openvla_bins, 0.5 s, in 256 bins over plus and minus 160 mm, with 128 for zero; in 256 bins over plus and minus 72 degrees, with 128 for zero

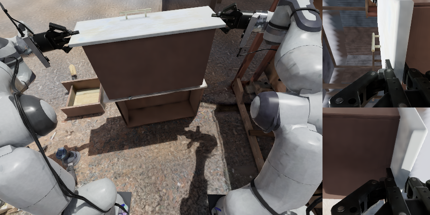R 255 -436 714, -95 -22 23, -6 -58 -81, 16. L -383 -331 670, 92 -34 20, 4 58 81, 17. Camera 1111, -4 -57 -82

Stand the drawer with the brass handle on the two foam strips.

127 128 127 127 127 128 161 128 128 128 128 128 128 160
